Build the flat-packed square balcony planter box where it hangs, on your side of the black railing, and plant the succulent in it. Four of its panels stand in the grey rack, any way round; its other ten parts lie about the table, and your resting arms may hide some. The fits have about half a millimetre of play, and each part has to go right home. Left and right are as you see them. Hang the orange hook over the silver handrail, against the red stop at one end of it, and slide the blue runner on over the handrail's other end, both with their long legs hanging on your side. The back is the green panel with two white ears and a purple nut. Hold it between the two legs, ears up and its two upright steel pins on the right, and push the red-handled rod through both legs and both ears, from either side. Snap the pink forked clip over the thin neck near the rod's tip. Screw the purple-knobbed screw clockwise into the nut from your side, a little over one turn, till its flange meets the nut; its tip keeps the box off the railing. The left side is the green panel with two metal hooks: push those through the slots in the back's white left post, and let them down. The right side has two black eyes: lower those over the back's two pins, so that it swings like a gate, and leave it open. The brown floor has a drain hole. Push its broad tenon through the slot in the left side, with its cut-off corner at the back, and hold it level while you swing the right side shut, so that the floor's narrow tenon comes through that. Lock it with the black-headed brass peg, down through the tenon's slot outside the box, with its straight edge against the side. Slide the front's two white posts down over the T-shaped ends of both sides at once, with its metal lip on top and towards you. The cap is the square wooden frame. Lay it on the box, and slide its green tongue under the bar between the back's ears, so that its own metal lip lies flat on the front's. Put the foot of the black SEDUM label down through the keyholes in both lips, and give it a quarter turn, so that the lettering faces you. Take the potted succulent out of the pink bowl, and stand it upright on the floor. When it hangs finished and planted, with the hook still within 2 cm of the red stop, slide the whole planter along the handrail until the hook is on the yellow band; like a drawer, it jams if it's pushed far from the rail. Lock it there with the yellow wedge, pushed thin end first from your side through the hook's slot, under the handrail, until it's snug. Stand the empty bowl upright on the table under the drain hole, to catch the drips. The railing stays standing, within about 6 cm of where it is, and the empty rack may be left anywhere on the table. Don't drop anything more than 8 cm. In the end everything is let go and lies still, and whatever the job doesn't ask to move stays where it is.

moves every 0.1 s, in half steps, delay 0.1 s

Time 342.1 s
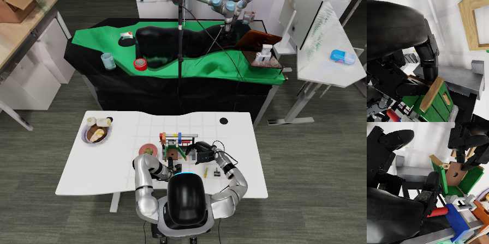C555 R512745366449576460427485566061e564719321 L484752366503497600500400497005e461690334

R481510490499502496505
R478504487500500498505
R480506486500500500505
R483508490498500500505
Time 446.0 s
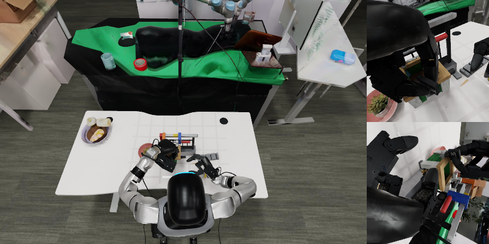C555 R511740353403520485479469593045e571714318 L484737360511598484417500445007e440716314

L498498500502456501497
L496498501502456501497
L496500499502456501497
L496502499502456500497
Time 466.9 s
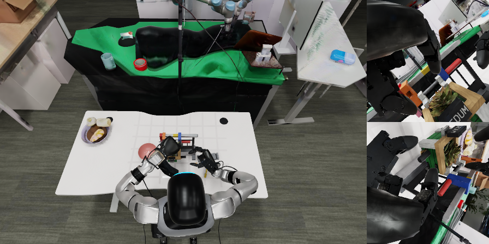C555 R514737362405530496486469594046e572709320 L484725370488588546410509458057e438713314

L485476522485466479500
L483478523485464479500
L483480523485464479500
L485482522485464479500
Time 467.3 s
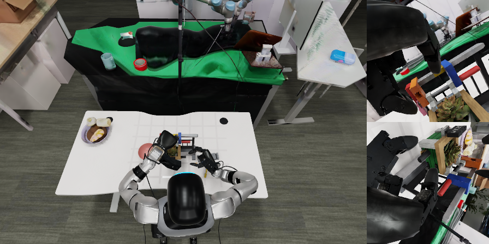C555 R514737362405530496486469594046e572709320 L482720373491593535422515439057e441713316

L483484523485464479500
L483486523485464479500
L482488521485464481500
L483490523485464481500
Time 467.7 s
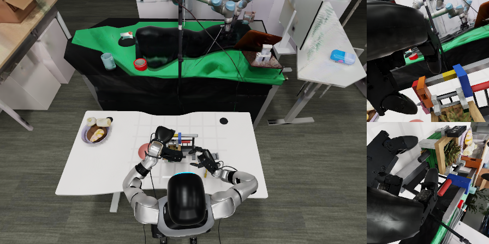C555 R514737362405530496486469594046e572709320 L480717376498597524439518423057e444713320

L483490523485464481500
L483492523485464481500
L483494523486464483500
L483498523486464483500
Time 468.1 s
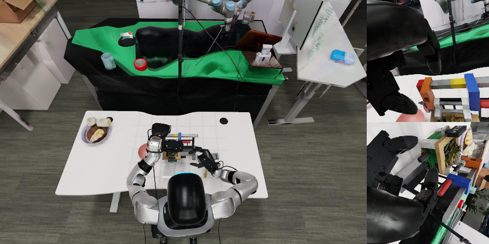C555 R514737362405530496486469594046e572709320 L477716380507599514461516409057e449712324

L483500523486464483500
L483500523488466484500
L484500520489470486500
L487502515491476490500
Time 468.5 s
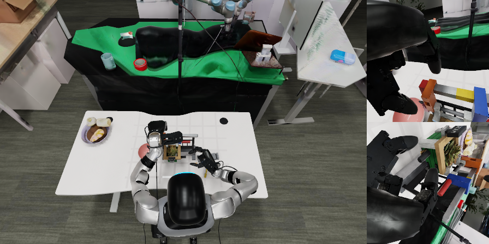C555 R514737362405530496486469594046e572709320 L475715383515598508479511403057e452710326

L489502515492478492500
L489502515492478492500
L490502517492476492500
L492502510495484495500
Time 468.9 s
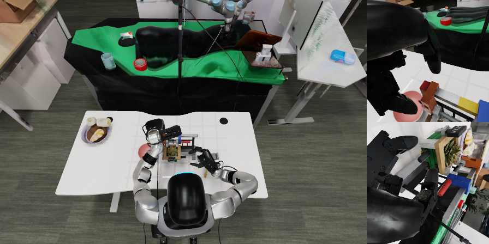C555 R514737362405530496486469594046e572709320 L473716386523597505493506400057e455709328

L495502505498492500500
hold
L500498502503500505500
L500498502503500505500
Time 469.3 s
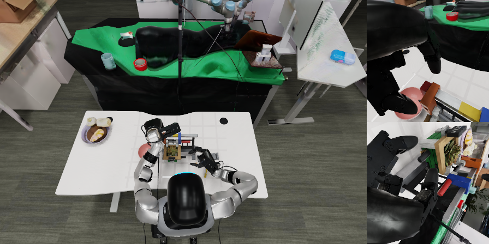C555 R514737362405530496486469594046e572709320 L473717386526597503499504400057e456708329

L500498502503500505500
L502498501
hold
hold
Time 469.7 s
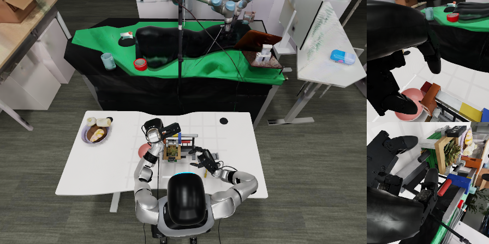C555 R514737362405530496486469594046e572709320 L472717386524597504499505400057e456708329

hold
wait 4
L504512501498500500500
L506524501
L504526499496498501500
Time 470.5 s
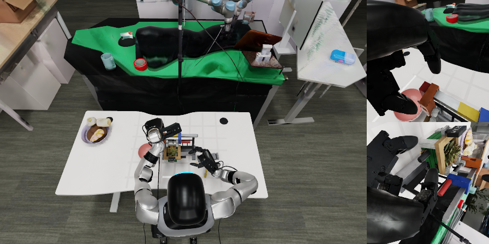C555 R514737362405530496486469594046e572709320 L474717387524597505499506400057e456708329

L500528498494498501500
L500526498
L500528498
L500522498
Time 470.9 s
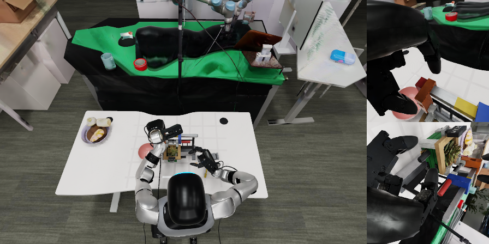C555 R514737362405530496486469594046e572709320 L475720387523597504499505400057e457710328

L498522499
L500522498
L500526498
L500520498
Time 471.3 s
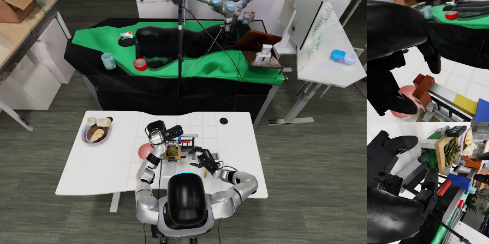C555 R514737362405530496486469594046e572709320 L475722387523597504499505400057e458711328

L498516499
L498512499
L497512497
L497510497
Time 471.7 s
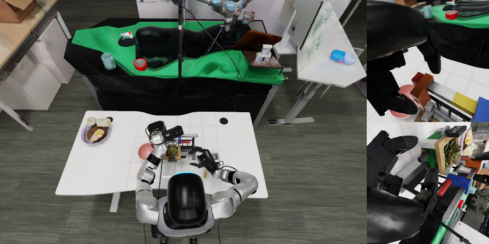C555 R514737362405530496486469594046e572709320 L475723387523597504499505400057e458712328

L497510497
L498508499
L498506499
hold
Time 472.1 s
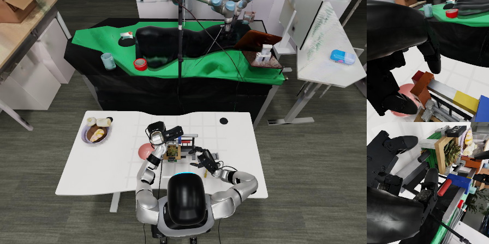C555 R514737362405530496486469594046e572709320 L475724387523597503500504400057e458712328

hold
hold
L500500500500500500460
L500500500500500500460
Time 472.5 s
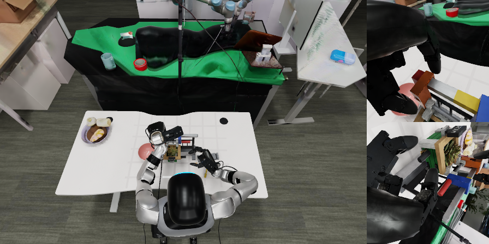C555 R514737362405530496486469594046e572709320 L475724386523597503500503400051e458712327

L500500500500500500460
L500498500500500500463
L500498500500500500463
L500498500500500500463
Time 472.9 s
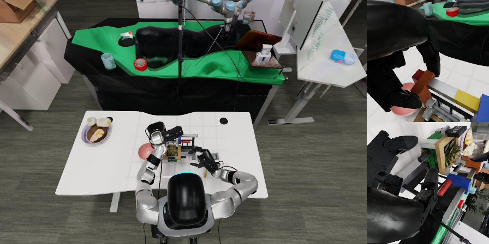C555 R514737362405530496486469594046e572709320 L475725386523597503500503400041e458712327

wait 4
L504500499
L510502498
L514504499498502499490
L518506496
L526506496496506499490
L530506495496506499490
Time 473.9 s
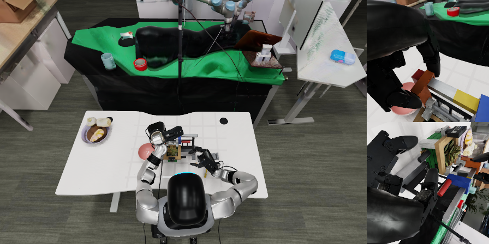C555 R514737362405530496486469594046e572709320 L475725386523597503501503400041e459712328

L532506497
L540506495
L546506495498506499490
L554506496500510498490
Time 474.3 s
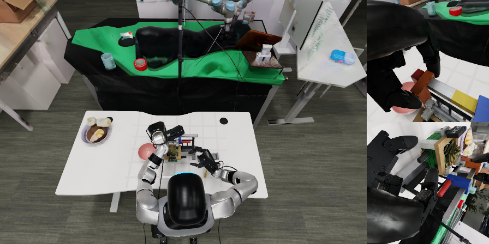C555 R514737362405530496486469594046e572709320 L476725387522597503504502400042e460711328

L560504494499512496490
L566504493497514497490
L572504492497516497490
L573504489497516497490
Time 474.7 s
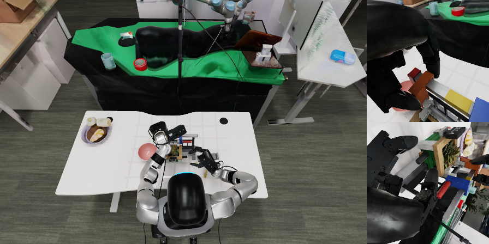C555 R514737362405530496486469594046e572709320 L480725387522597504505503400043e462711329

L537504491496508499490
L527504492496504499490
L529504493496504499490
L531504493495506497490
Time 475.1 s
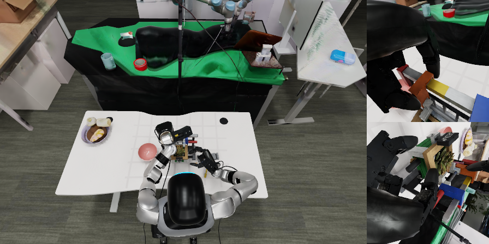C555 R514737362405530496486469594046e572709320 L486725387523597504502504400043e467711330

L535504492496508499490
L535504492496506499490
L535504492496506499490
L529504491496506499490
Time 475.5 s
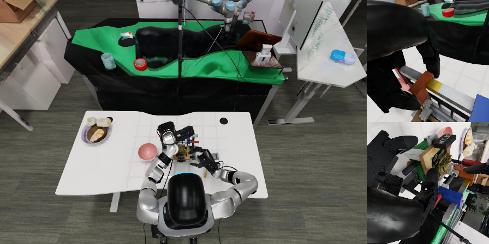C555 R514737362405530496486469594046e572709320 L488725387523597504502503400043e468710330

L523504493498506499490
L521504491498506499490
L521504491496508499490
L521504491496508499490
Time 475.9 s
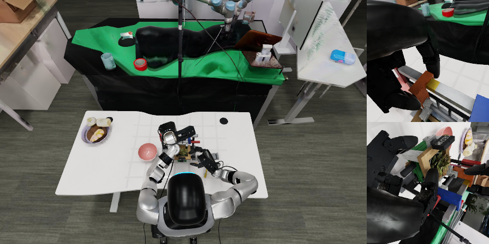C555 R514737362405530496486469594046e572709320 L489725387523597504502503400043e469710330

L521504491496508499490
L517504492495506497490
L517504492495506497490
L517504492496506499490
L517504492496506499490
L517504492496506499490
L517504492495506497490
L517504492495506497490
L517504492495506497490
L517504492496506499490
L517504492496506499490
L521504493496506499490
L525504492495506497490
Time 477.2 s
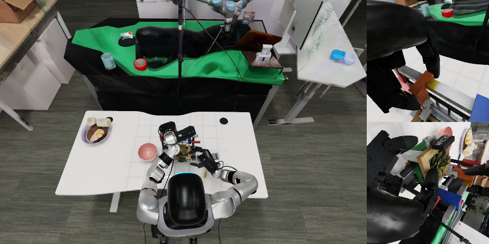C555 R514737362405530496486469594046e572709320 L490725387522597504502504400043e470710330

L527504492495506497490
L525502492496506499490
L521502493496506499490
L519504494498506499490
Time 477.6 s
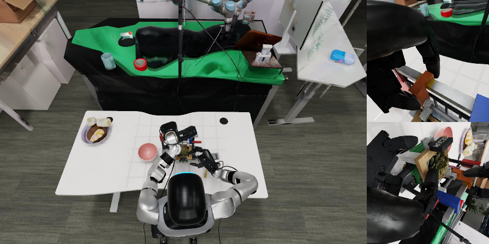C555 R514737362405530496486469594046e572709320 L491725387522597503501503400043e471710330

L517502494498506499490
L517502492498506499490
L515504492496504499490
L515504492496504499490
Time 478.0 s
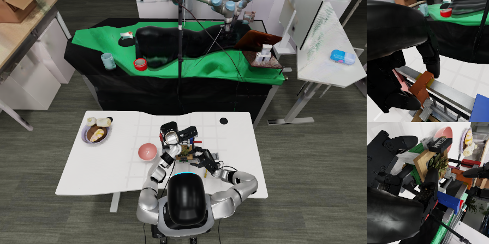C555 R514737362405530496486469594046e572709320 L492725387522597504501503400043e471709330

L513504493495504497490
L513502493497504497490
L513502493498504499490
L513502493498504499490
L513504493496504499490
L513504493495504497490
L513504493495504497490
L513504493497504497490
L513502493498504499490
L513502493498504499490
L507502496
L504500499500502500490
L500500500
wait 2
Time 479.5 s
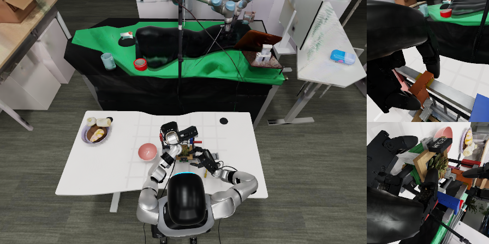C555 R514737362405530496486469594046e572709320 L492725387522598504501504400043e471709330

hold
hold
L502500500500500500522
L502500500500498500522
